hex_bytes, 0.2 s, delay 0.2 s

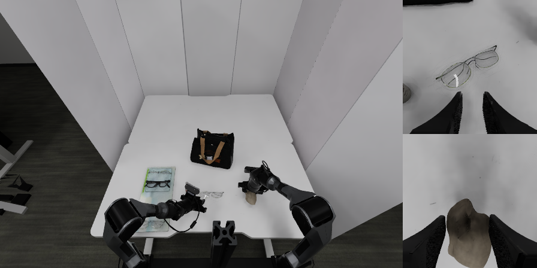R 238 891 434, 2 99 16, 99 0 -15, 51. L -21 904 391, 50 71 50, 81 -17 -56, 24. Camera 973, -1 72 69, 100 2 0

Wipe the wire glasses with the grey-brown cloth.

7C77028018008008009848047D082287F8A67BBC2E
